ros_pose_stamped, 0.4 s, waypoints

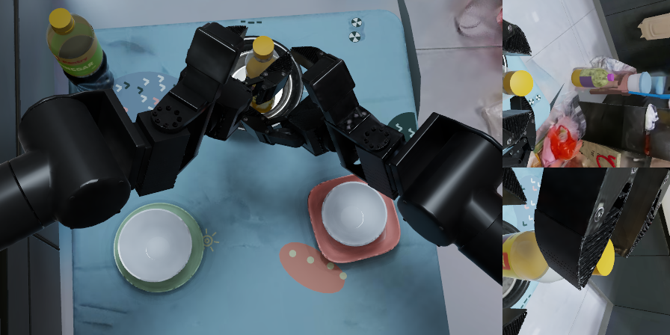R 555 -23 173, 70 54 -47, 61 -79 -1, 72. L 551 -26 269, 67 -52 -53, -62 -79 0, 26. Camera 163 23 1158, 25 -2 -97, -9 -100 0
right_pose: {position: {x: 0.5546, y: -0.0230, z: 0.1732}, orientation: {x: -0.812, y: -0.276, z: -0.486, w: 0.169}}
right_gripper: {position: 0.0723}
left_pose: {position: {x: 0.5509, y: -0.0260, z: 0.2691}, orientation: {x: 0.827, y: -0.285, z: 0.458, w: 0.156}}
left_gripper: {position: 0.0264}

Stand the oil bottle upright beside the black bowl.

right_pose: {position: {x: 0.5557, y: -0.0221, z: 0.1720}, orientation: {x: -0.811, y: -0.279, z: -0.485, w: 0.170}}
right_gripper: {position: 0.0323}
left_pose: {position: {x: 0.5509, y: -0.0259, z: 0.2691}, orientation: {x: 0.827, y: -0.285, z: 0.459, w: 0.156}}
left_gripper: {position: 0.0000}
